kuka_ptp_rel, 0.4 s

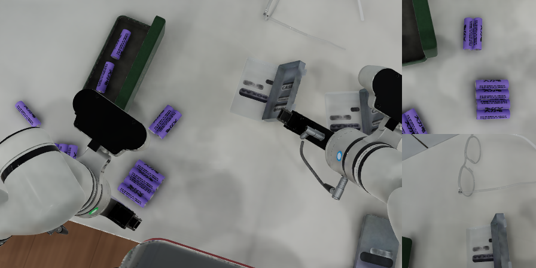R joints 18 121 -104 -101 -151 -78 219, 358 -50 103, 37 42 -83, -6 -88 -47, 35. L joints -5 -118 115 129 159 119 -202, 174 169 91, 5 -7 -100, -34 -94 5, 59. Camera 96 16 1017, 22 6 -97, 28 -96 0

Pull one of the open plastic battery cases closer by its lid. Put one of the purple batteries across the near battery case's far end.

R: PTP_REL {A1 1.06, A2 -3.70, A3 -3.54, A4 -0.04, A5 2.02, A6 2.44, A7 4.28}
R: GRIP(34.1)
L: PTP_REL {A1 -4.49, A2 1.71, A3 3.83, A4 -3.24, A5 -1.91, A6 0.90, A7 -8.90}
